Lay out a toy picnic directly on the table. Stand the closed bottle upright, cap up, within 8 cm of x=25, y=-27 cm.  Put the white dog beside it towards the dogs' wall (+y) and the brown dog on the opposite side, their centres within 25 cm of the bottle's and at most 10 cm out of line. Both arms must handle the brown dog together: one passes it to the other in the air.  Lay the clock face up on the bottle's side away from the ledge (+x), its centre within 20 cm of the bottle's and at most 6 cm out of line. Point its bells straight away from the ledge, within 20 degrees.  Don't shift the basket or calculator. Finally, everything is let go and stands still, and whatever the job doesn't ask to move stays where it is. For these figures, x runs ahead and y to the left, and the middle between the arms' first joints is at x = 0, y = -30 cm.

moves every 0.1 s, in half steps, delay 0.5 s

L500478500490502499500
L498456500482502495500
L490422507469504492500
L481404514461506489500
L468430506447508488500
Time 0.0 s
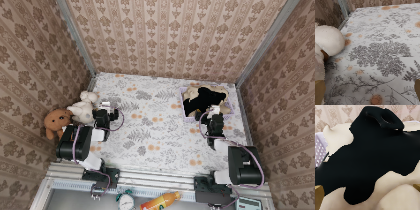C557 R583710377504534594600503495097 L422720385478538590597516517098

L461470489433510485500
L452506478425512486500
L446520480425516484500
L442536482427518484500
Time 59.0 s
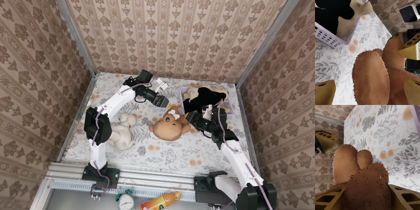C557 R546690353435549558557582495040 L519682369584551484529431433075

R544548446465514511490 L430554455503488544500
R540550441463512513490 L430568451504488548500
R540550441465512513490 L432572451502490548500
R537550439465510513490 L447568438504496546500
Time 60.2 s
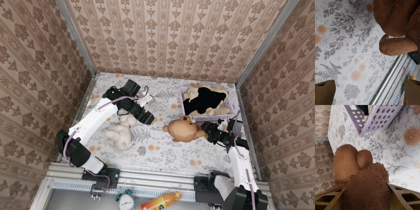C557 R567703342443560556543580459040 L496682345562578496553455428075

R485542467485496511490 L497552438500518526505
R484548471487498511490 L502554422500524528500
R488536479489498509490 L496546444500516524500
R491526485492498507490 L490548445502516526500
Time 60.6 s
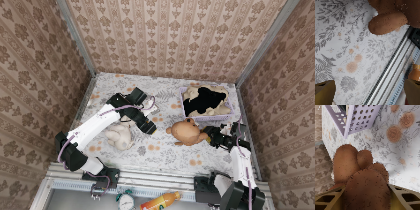C557 R572709338444563554540578451040 L499685335554584492549461422075

R493524488494498506490 L485550439504518526500
R491528487494498506490 L488552425506524528500
R491534485492498507490 L486554417506528528505
R491532485494500506490 L480552423508528527505
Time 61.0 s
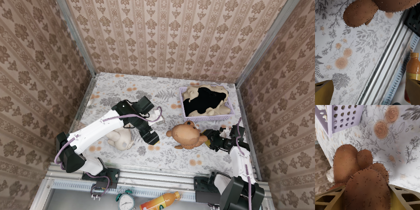C557 R571715335442564550539576448040 L502688323548586486540464416080

R491530485494500506490 L475552430510526527500
R491530485494498506490 L471552430512526527500
R491528487492498507490 L466552428514528527500
R491526487492500507490 L463550437514524525500
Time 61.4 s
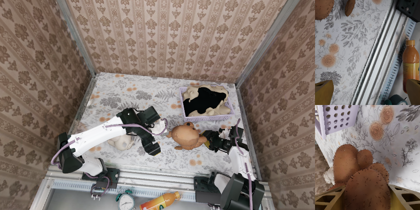C557 R572718335442564550539576448040 L504690312542589481529467410081

R491518485492500507490 L459550439516526525500
R489512485492500507490 L453550439518528525500
R489510485492500507490 L456548447518524525500
R489510483491500509490 L450548448520526523506
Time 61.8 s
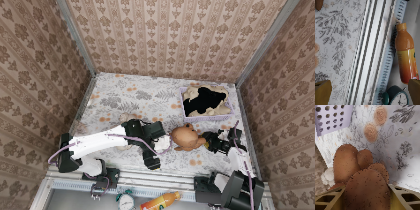C557 R572722335442564551539576448040 L505694298534591477514471405084

R490512481489500509490 L444548450522528522506
R488512481489500509490 L447546460520526521500
R488510481489500509490 L443544462522528520500
R488508481491500509490 L439546461526530520500
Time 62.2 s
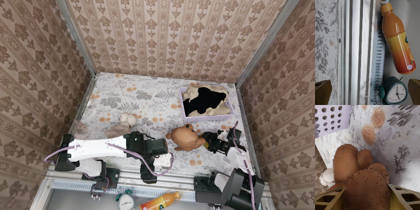C557 R572723336443564551539576449040 L502697284525594475498475403084

R488508481491500509490 L441544468525526518500
R488508481491500509490 L438544471527528518500
R488508481491500509490 L434546475529530516500
R488510481491500509490 L441542487527524514500
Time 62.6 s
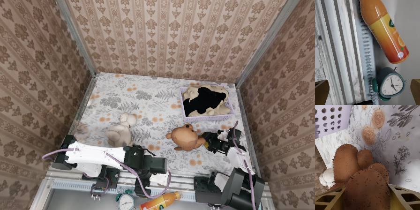C557 R572724336443564551539576449040 L497699272517595475482479404089

R488508481490500507490 L435542485527528514505
R491506485490500507490 L431542485531532512505
R493504487492500507490 L442538496529524510500
R493504487492500507490 L436540499531528510500
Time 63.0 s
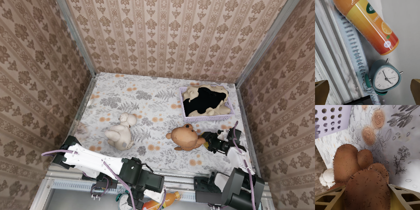C557 R572724336443564551539577449040 L491702262510597478465483408089

R493504487492500505490 L438540505531526508500
R493504487492500505490 L445538510531524506500
R493504487492500505490 L451544514529520506500
R493504487492500505490 L462548523528516504500
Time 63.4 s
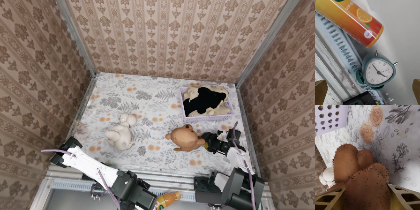C557 R571724335442564551539577449040 L483704254505598482448487415094

R493504487492500505490 L468548525526512504500
R493504487492500505490 L480548522524510502500
R493504488492500505490 L492544523520504498500
R495502490494500504490 L494546523518504499500
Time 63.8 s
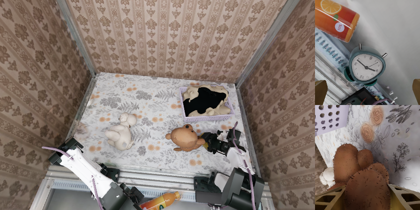C557 R571724335442563551539577449040 L475707248502599487436491424094

R498502494 L498544520518502497500
R498502496 L500542520516502497500
L501542518516502497500
L502542520516500497500
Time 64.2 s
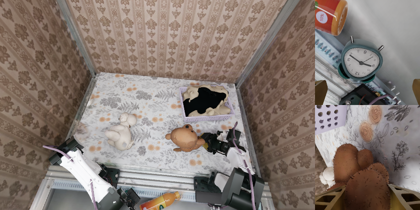C557 R571724335441564550538576448040 L470711248498600492431493428094

L502540520516500497500
L504534520516500499500
L502530522516500499500
L502528522516500499500
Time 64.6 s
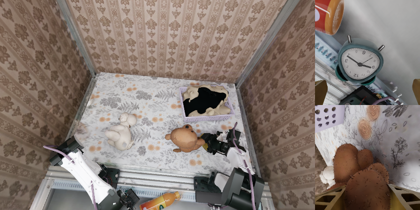C557 R571724334440564549537576447040 L469714249498600493430494429094

L500528522516500499500
L500528524516500501500
L500528524518500501500
L500528524518500501500
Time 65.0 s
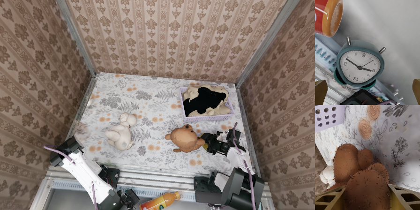C557 R570724334440564549537576447040 L469716248499600493430494429094

L500528524518500501500
L500528524518500501500
L500528524518500501500
L498526522516500501500
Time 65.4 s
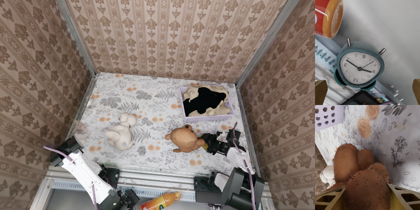C557 R570725334440564549537576446040 L469716248499600493430494429094

L499518514510500501500
L501508508
L500504504
L500504504
L500504504
L500504504
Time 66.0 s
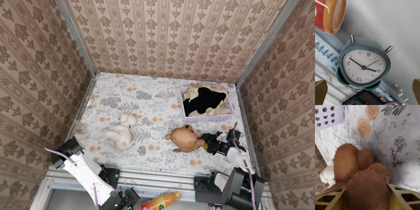C557 R570725334440564549537576446039 L469719250499600498430498429094

L500504504
L500504504
L498504504
L498504504
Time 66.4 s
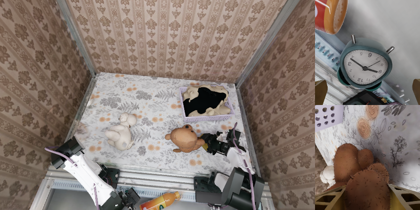C557 R570725334440564549537576446039 L469719251500600498430499429094

L498502502
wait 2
R500500500500500500537 L502516500
R500500500500500500537 L506530500
R500500500500500500532 L508542499
L510542497
R504502500 L512534493
R504502500 L512528493
R512494493 L510524495
